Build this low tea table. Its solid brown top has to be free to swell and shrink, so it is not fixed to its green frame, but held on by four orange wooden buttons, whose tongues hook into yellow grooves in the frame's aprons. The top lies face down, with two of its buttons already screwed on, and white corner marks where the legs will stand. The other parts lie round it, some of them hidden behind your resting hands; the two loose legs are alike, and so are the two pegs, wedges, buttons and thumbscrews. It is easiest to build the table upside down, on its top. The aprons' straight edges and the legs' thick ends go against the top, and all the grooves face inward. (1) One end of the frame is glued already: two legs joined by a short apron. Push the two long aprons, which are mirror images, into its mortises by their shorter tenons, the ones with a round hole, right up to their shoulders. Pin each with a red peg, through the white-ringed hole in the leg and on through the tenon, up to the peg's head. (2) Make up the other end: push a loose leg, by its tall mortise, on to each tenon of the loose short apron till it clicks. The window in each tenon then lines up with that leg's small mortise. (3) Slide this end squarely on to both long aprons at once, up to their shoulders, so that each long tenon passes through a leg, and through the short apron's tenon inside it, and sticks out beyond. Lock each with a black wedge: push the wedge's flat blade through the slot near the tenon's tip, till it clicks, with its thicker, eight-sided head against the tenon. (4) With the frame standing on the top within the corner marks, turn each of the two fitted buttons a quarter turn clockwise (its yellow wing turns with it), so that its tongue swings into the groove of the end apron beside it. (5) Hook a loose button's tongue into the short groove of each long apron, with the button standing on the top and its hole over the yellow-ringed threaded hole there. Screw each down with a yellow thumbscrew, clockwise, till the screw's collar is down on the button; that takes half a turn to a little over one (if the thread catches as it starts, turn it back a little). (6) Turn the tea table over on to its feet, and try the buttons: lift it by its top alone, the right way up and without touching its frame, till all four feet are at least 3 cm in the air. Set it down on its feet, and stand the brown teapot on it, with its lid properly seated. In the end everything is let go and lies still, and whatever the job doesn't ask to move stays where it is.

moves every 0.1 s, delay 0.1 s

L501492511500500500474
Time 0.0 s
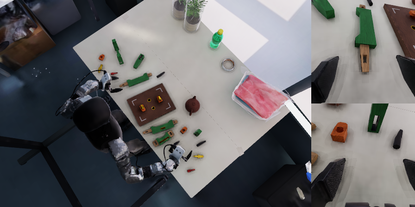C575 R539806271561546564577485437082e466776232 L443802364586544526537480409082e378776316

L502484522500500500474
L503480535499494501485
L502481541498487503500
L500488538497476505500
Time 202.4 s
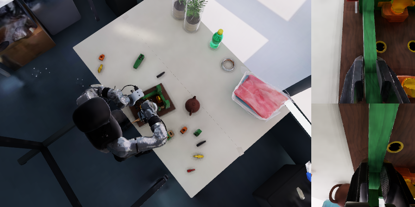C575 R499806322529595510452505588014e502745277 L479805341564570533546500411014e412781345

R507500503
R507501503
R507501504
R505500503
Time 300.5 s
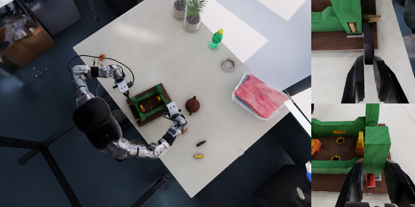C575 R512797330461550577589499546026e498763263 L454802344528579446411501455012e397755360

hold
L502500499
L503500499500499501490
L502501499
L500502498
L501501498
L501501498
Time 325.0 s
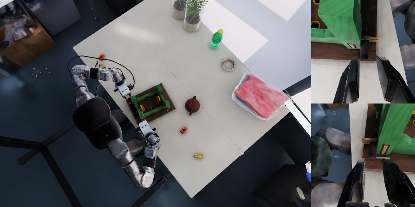C575 R477797302457561567583498555024e485757230 L455799340534578447416500446023e395753360

R520489515493473480500 L509477523490473484500
R519494521491473480500 L511478523491473484500
R520498523490474480500 L511479523491475485500
R522498526490475479500 L509481522493478487500
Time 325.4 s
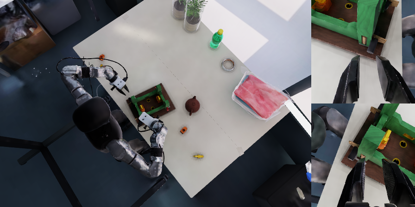C575 R482790311453574549555482581024e495756243 L455793345560564452437501423023e386747356

R524497528490475479500 L508483521494479488500
R525495529491474478500 L506487517496482490500e489501491
R526494530492474478500 L506489514497485492500e490505492
R527494530492474477500e502471554 L505492510499491495500
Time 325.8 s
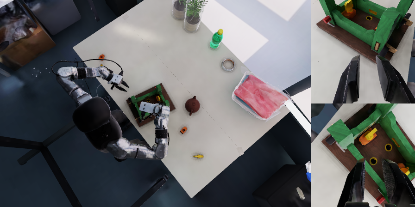C575 R488787322460588527519479596024e502753264 L457789350577552462457499410023e382745353

R527493530493474477500e495467554 L502497507500496498500
R527495527493474477500 L500500505
R525497526493475479500 L499501505
R525501520494478479500 L498502505
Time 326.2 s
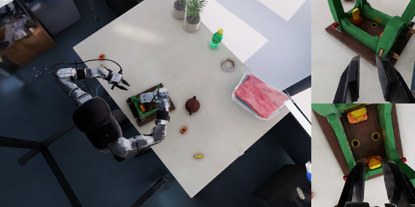C575 R494784334478597509479486597024e500744284 L458787351581548465460500408023e381746352

R524504515495480480500 L498503505
R519514506496486485500 L499502504
R515520502497491489500 L499501502
R512513498498497493500
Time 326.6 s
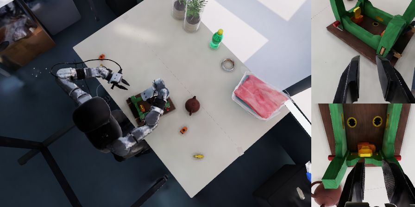C575 R498788340494600501454496589024e491741297 L458788352581548466461500408023e381746352

R509505498499499496500
R508498499500501497500
R507497500500501497500
R505497500500501497500
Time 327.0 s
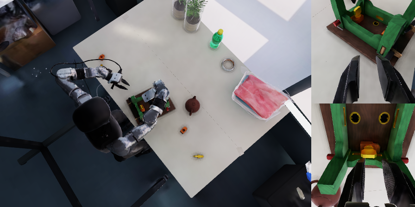C575 R500792340497600500452498587024e490742299 L458788352581549467462500408023e381746352

R505497500499501497500
R504496501
R503497500
R503498499
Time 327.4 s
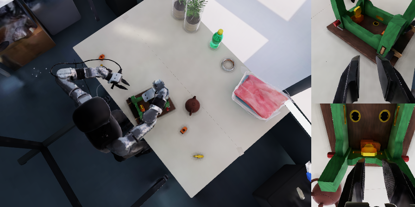C575 R501791340498600500452499588024e489742299 L458788352581548467462500408023e381746352

hold
hold
hold
hold
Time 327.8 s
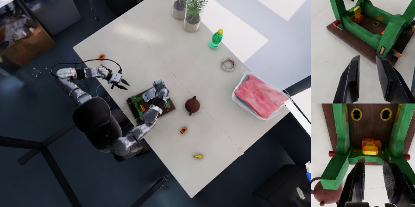C575 R501791340499600500452500588024e489742299 L458788352581549466462500408023e381746352

R501507500500501500519
R502513500500502501519
R502512499500502501510
R502512498
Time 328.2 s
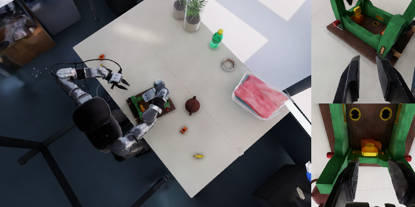C575 R501793340499600500453499588042e488742300 L458788352581549466462500408023e381746352

R501511498
R500512499
R501511499
R501509499
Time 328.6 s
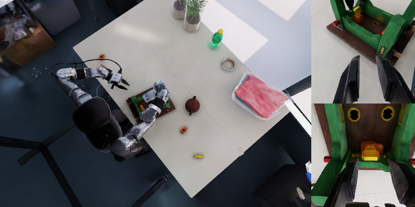C575 R501796340498600500454499589042e487744301 L458788352581549466462500408023e381746352

R501509498
R501510499
R501508499
R501504499
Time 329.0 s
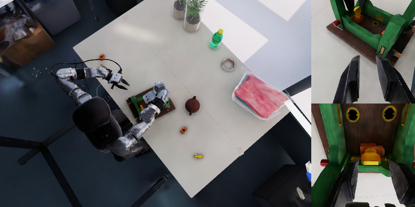C575 R501799340499600501454499589042e486745301 L458788352581549466462500408023e381746352

R501502499
R500502499
R500502499
hold
